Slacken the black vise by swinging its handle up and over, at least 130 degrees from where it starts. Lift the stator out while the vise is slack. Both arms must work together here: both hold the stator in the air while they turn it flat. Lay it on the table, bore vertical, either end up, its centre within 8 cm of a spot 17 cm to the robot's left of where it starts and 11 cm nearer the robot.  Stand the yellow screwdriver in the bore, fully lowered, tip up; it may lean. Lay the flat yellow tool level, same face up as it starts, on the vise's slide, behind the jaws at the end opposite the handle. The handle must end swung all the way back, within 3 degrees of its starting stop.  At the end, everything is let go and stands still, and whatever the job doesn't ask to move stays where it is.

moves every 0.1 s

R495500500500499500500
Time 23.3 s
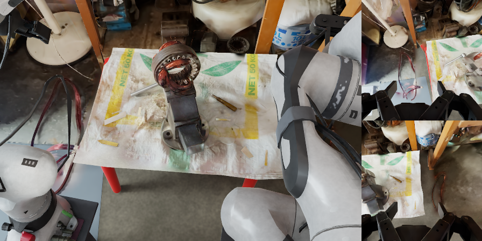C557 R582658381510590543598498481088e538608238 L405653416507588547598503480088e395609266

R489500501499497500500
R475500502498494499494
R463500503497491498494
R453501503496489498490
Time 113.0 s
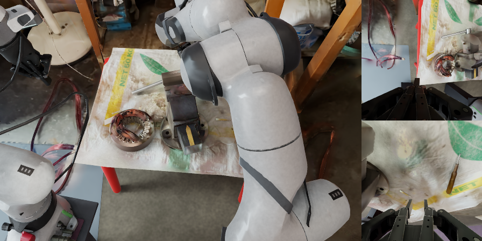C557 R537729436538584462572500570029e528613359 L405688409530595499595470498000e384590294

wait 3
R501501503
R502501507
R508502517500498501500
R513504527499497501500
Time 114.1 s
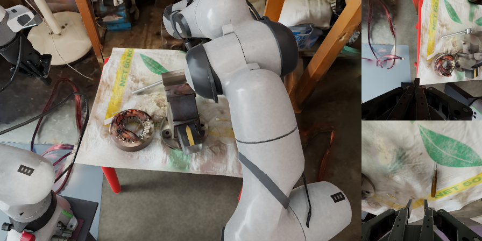C557 R544730449538585464570499572029e530622365 L405688409530595499595470498000e384590294

R513512537498495501500
R508518533498495501500
R505524529498496502500
R500529521498497502500
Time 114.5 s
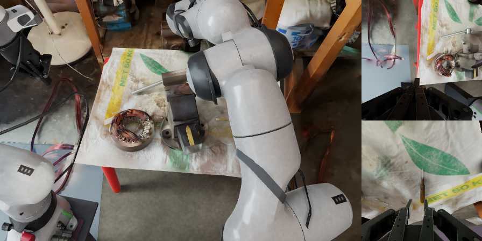C557 R547735457540585465568498573029e531631370 L405688409530595499595470498000e384590294

R496531515498497502500
R494528511498498502500
R494524509498498503500
R494518507498498503500
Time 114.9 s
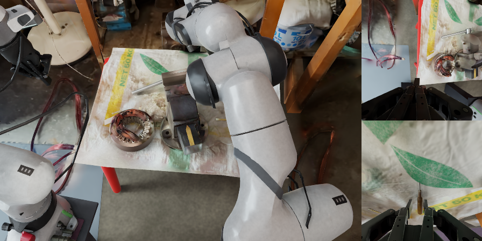C557 R546743460541584465567498574029e531639373 L405688409530595499595470498000e384590294

R495515506498499503500
R496512505499499503500
R496511505499499503500
R496508504499500503500
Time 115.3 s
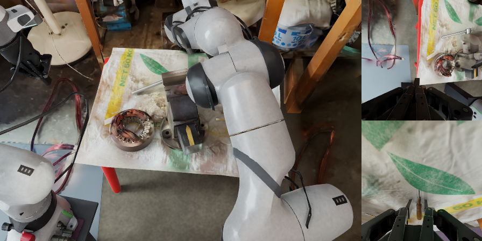C557 R546746460541584465566498575029e531643374 L405688409530595499595470498000e384590294

R496507503499500503500
R496505502499500503500
R497503501499500504500
R497502501499500504471
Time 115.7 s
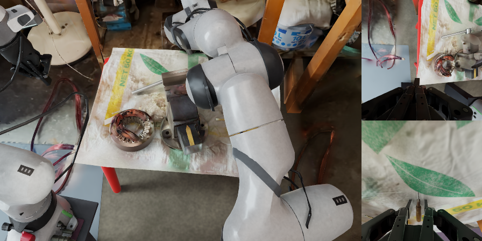C557 R546747461542584465566498575027e531644375 L405688409530595499595470498000e384590294

R497502501499500504471
R497502501499500504474
R497502500499500503484
R498502500499500502492
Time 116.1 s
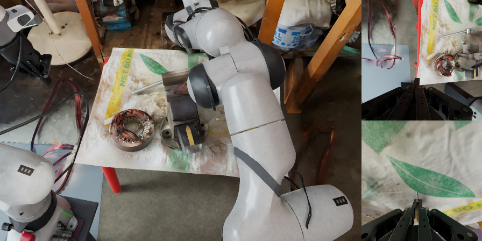C557 R545747461540585465567500575007e532644375 L405688409530595499595470498000e384590294

R498502500499500502492
R498498500499500501492
R498494500
R499484499500499502492
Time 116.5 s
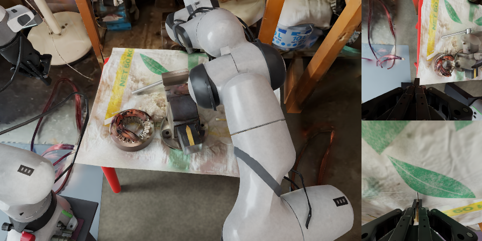C557 R545747461539585464566501575007e532644375 L405688409530595499595470498000e384590294

R500474497500497503492
R501458491500495505492
R501444485500493508492
R500433475500490512492
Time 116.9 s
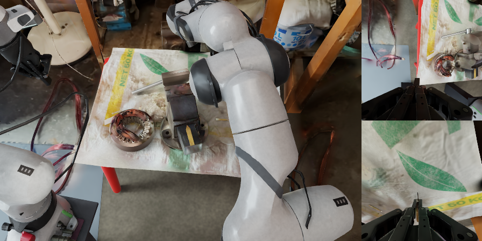C557 R545738462537587466562504578007e533638373 L405688409530595499595470498000e384590294

R499428467500487515492
R495428458500484518492
R491431450500483519492
R484436443500482520492
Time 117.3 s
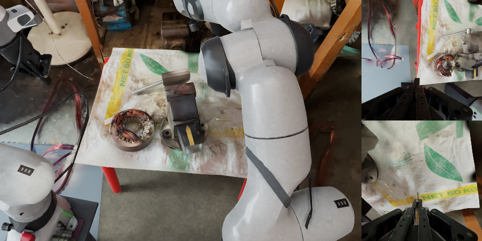C557 R544717457526592470548515587007e538617364 L405688409530595499595470498000e384590294

R478441439500482521492
R471448436501481521492
R467453436501481520492
R467463439502483518492
